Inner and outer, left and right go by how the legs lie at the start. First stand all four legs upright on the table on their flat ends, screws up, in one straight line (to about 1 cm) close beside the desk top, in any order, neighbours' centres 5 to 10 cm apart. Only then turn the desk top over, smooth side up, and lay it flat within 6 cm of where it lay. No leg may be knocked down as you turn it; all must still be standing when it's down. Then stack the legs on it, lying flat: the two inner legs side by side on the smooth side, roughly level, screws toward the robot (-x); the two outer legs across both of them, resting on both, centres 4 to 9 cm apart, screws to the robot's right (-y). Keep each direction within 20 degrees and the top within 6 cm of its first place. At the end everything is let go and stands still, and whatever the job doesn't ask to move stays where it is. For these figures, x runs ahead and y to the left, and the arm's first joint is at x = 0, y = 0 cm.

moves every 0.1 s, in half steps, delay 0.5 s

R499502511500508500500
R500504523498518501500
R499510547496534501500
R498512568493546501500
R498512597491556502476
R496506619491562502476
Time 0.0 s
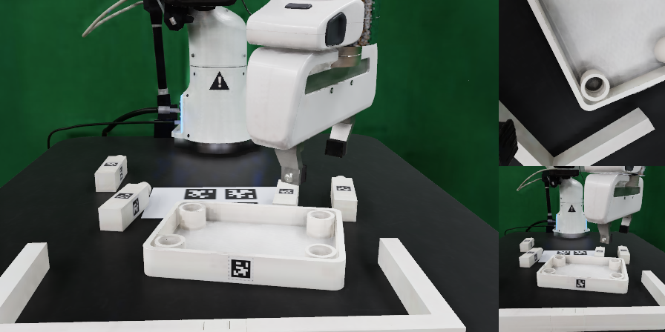C516 R517536369499600506554495584080e493410453

R493500639490566500488
R494496652489570499500
R491496658489570499500
R491496661487570497500
R490498657489570496500
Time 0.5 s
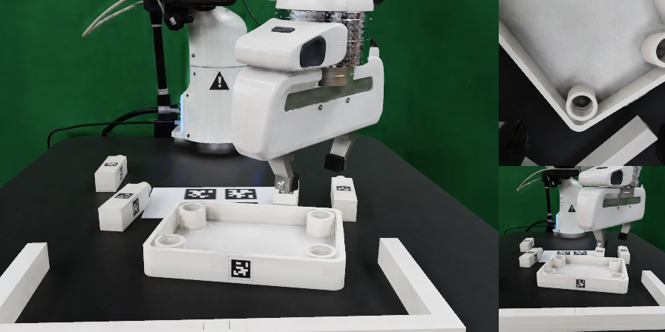C516 R517542378499600505574497567057e494409456

R490498654489570496500
R489496637491566495500
R491494623491564495500
R493488593491554495500
R494486572491544495500
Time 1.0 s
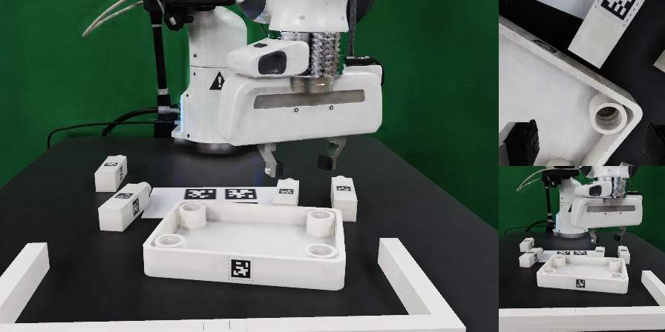C516 R516547404500600501595500531057e496404464

R495482545492530496500
R497480525493518498500
R497478513496510498500
R499476508496508498500
R499476508496506498500
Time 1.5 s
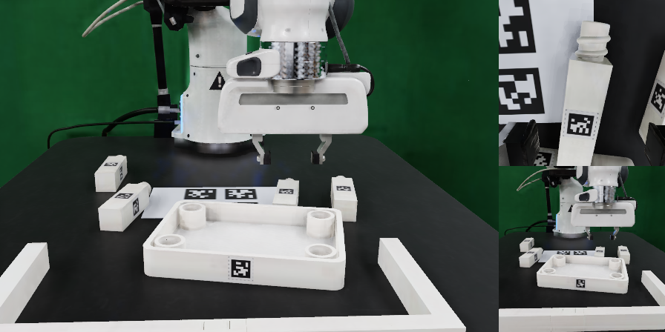C516 R515550424501600497600499495057e498401470

R499476508496506498500
R500478510496504498500
R501482507
R501490504
R500496503
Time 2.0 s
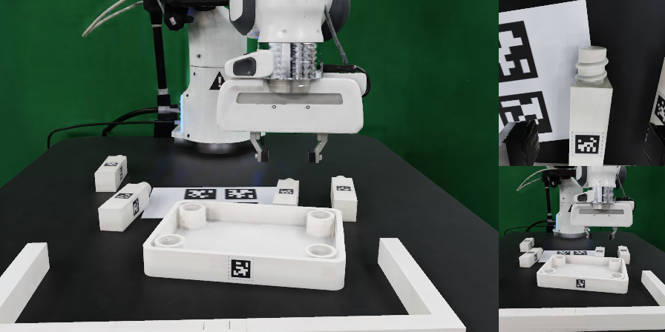C516 R515550426501600496599498489057e499401471

hold
R500506497
R502506496
R502506496
R502506496
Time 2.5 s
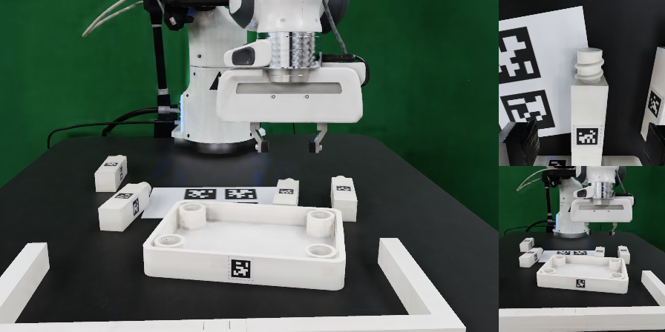C516 R515547428502600494599497487057e498399475

R502506496
R502506496
R502506496
R502506496
R502518496
R503532495500500503500
R505552493
R507568492498502504500
R507580492
R504588492
R504580492498500504500
R504570492
R506546495
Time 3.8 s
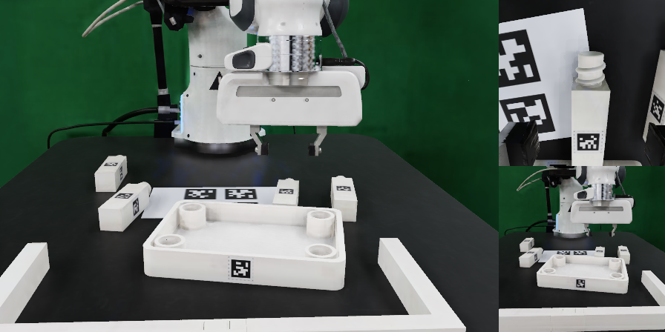C516 R515550428501600494599498487057e500402471

R506526495
R506512495
R506502498
R506500498
R504502502
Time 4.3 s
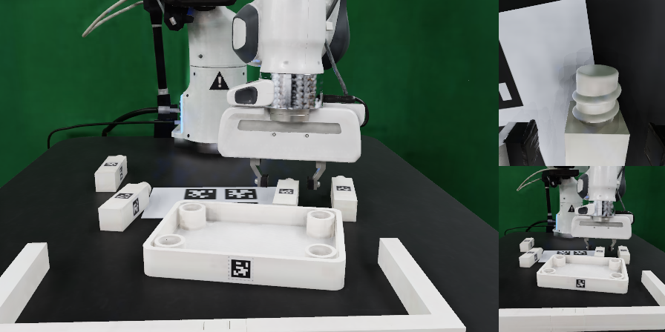C516 R515563428499600494599501487057e507410458

R503502503
R503502503
R501504504
R501502504
hold
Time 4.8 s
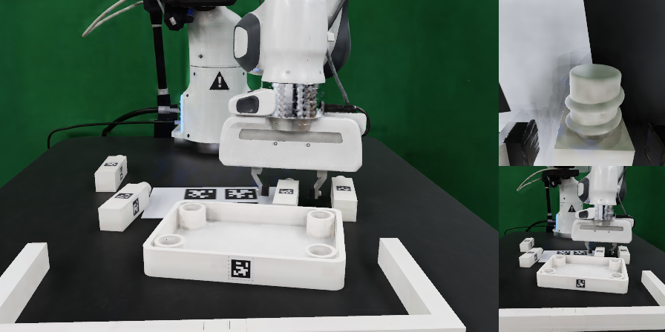C516 R515564427499600493599500487057e509412456

hold
hold
hold
R498498501500500500460
R498498501500500500460
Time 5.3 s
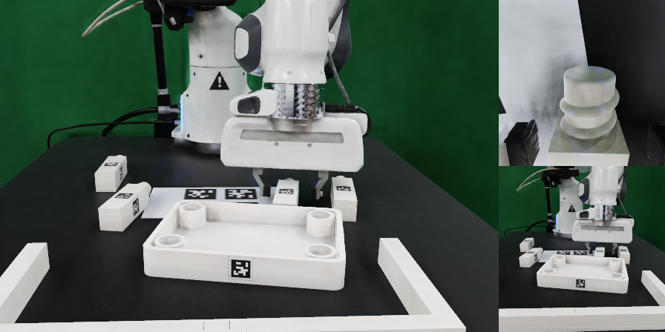C516 R516564427499600493599500487057e509413455

R498498501500500500460
R498498501500500500471
R498498501500500500471
R498498501500500500471
R496486508
R495472517
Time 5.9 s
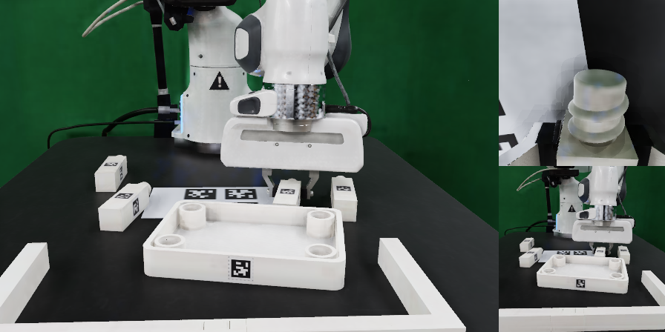C516 R516564427499600493599500487030e509413455

R492454525506500501490
R491434530510498502490
R491420528519496505490
R490412523525492506490
R490414513533488506490
R488420507539486507490
R484428500543486506490
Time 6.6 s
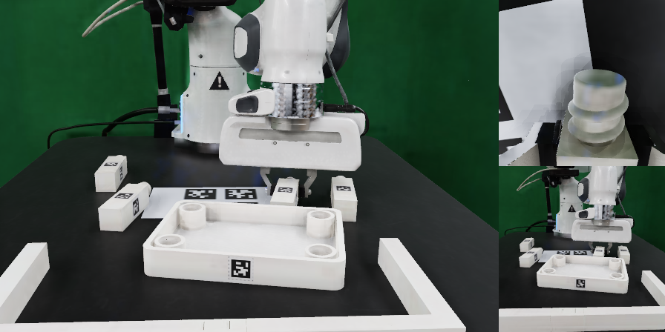C516 R515563429498600495599501486030e508410459

R484434490546486506490
R479438484549484507490
R475442479553484506490
R467444475558486505490
R465446472561488505490
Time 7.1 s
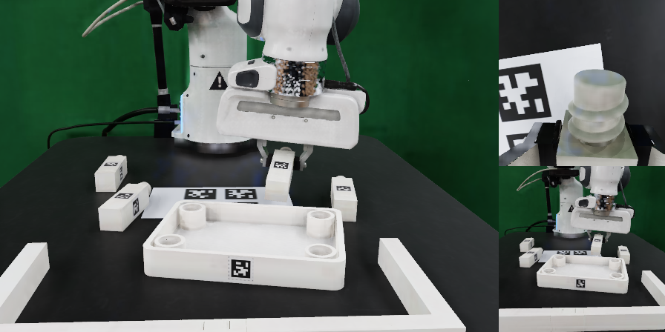C516 R513552433493598517599509489030e502402471

R462454469564490503490
R462466466565490501490
R464478462567492500490
R465486459568494499490
R469492455572498496490
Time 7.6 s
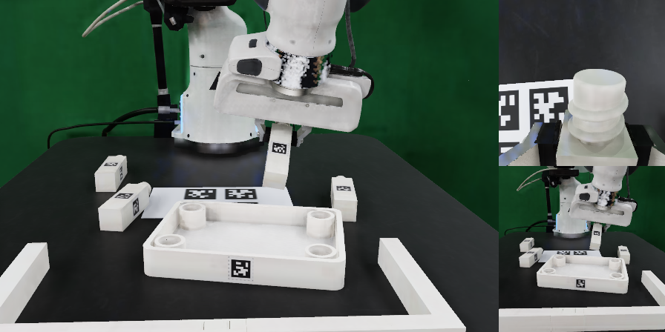C516 R511542434488587549599514499030e499400472

R472494453570500495490
R475500446572502494490
R478502444571504492490
R481506441568504492490
R484510441564504490490
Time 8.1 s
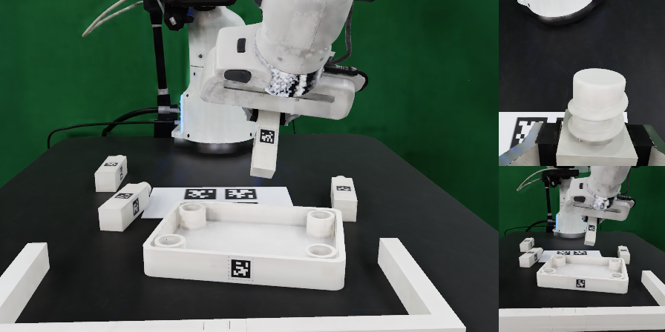C516 R506536432486561578599513508030e501407461

R486512444552504491490
R490510449543504493490
R490504459529504495490
R492494468517502496490
R493488475510502497490
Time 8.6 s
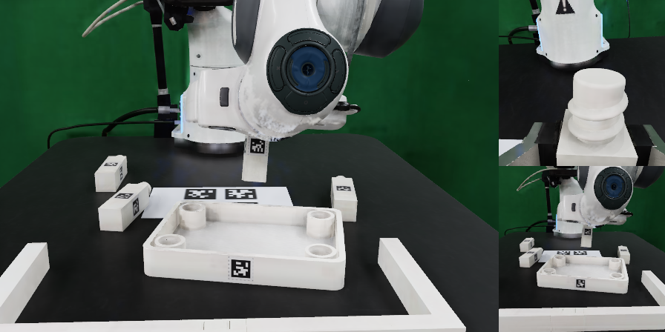C516 R504535426489525596599505510030e505424443

R492482481506502498490
R491480482
R489482483
R489486486
R490492490
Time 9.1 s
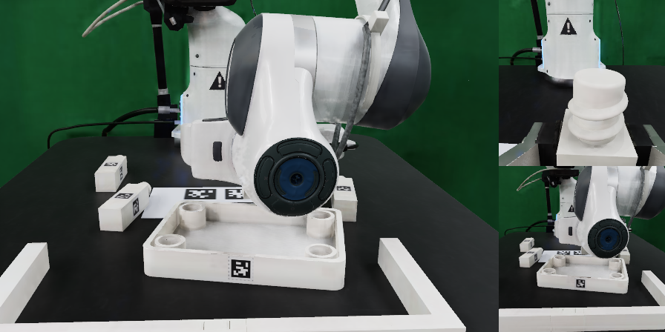C516 R503539422491509599600501509030e505437433

R492498496
R496502501
R498504501
R500504503
hold
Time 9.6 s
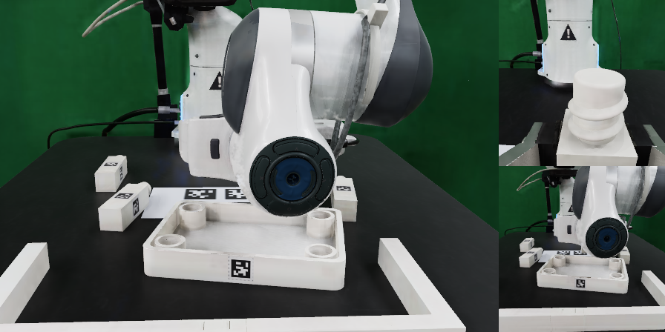C516 R503536420492507599600500508030e505438433

hold
hold
hold
hold
hold
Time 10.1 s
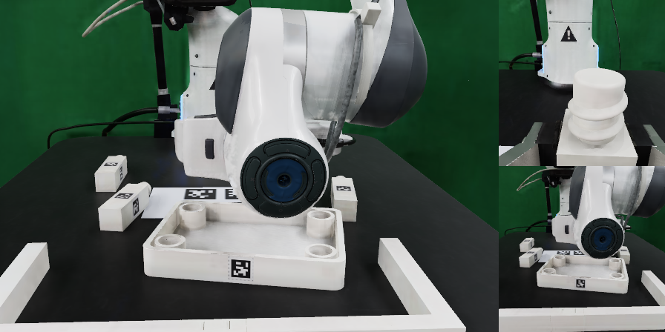C516 R502537420493507600600500507030e504438432

hold
hold
hold
hold
hold
hold
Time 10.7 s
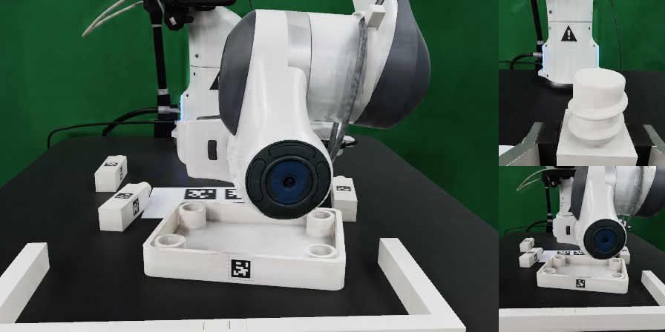C516 R503537420492507599600500508030e505438432

R499508498
R499518498
R499530498
R499542498
R499546498
R500546497
R500534497
R502524496
R502514496
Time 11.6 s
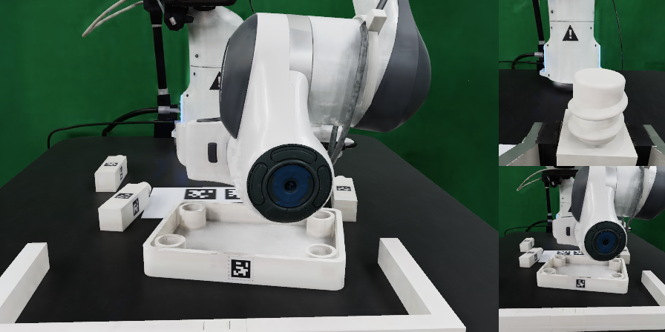C516 R502538420491506599600500509030e505440432

R502510496
R503508497497502500527
R503508497497502500527
R502508499497502500522
R503506500
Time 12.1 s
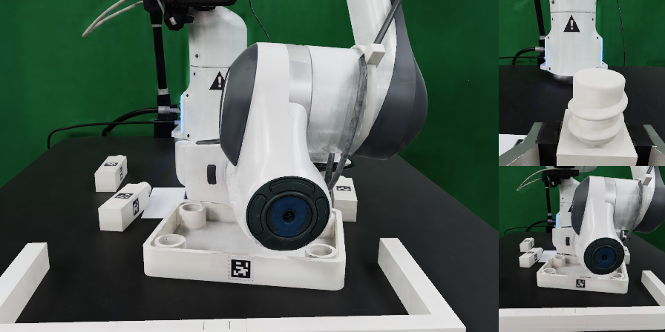C516 R502543420491505599600500509030e505443430

R503504500
hold
hold
R502490493
R503476485
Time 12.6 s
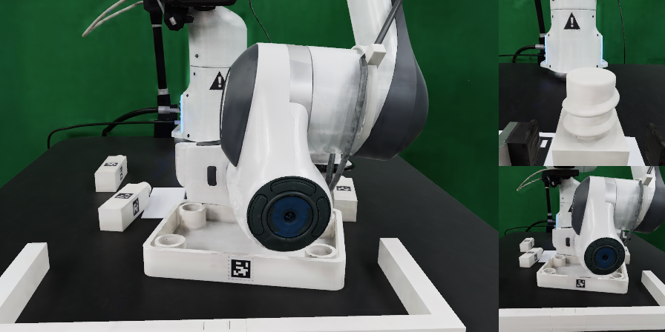C516 R502544420491507599600500509055e505443430

R509456472496500501500
R511436463491500502500
R520422461479498506500
R527412463468496511500
R537414473456494515500
R547426485444492517500
R552442507437490517511
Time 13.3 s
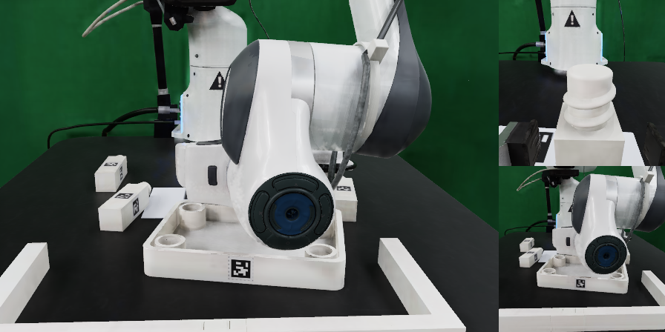C516 R502543417491509599600500510055e505442431

R553454524434490517511
R551468538433492515505
R548478546433494513500
R543488553433496510500
R539496558434496507500
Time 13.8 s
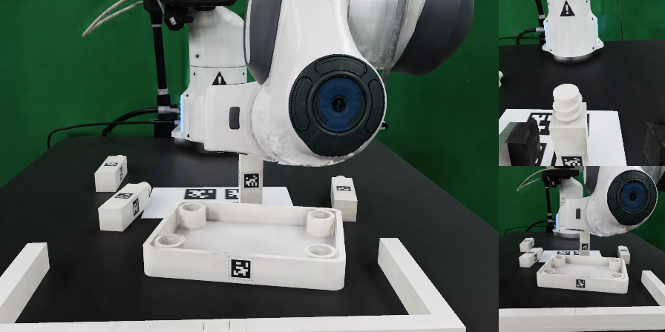C516 R510533407487534593599508511061e506430438

R539504564434498504500
R538510570434500501500
R536514574436502497500
R533516576437504495500
R526518574441504491500
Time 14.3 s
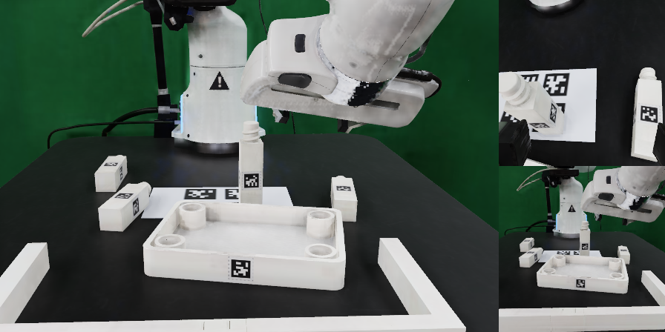C516 R522533409482568571598517509066e508414454

R520518573444506488500
R515518573447508486500
R511518571450510486500
R505514567456510484500
R502512563461510483500
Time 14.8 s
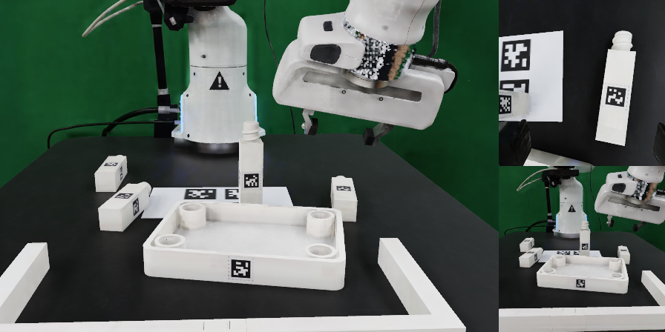C516 R532540417485591538599516500066e507404468

R500506554469508487500
R496500547476508489500
R498494535485506491500
R497490525491504495500
R498490520496504498500
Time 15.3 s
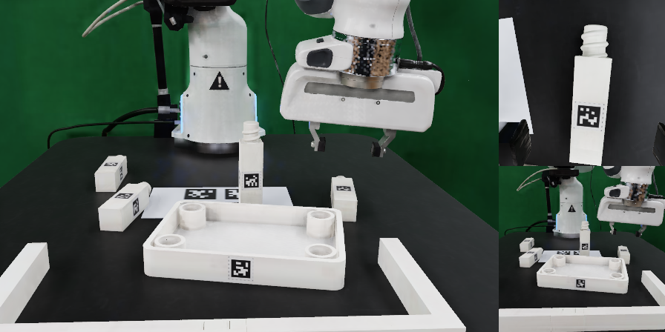C516 R536548426496600509600505492066e506401474

R498488517
R500488516
R500488516
R496488514
R496488511
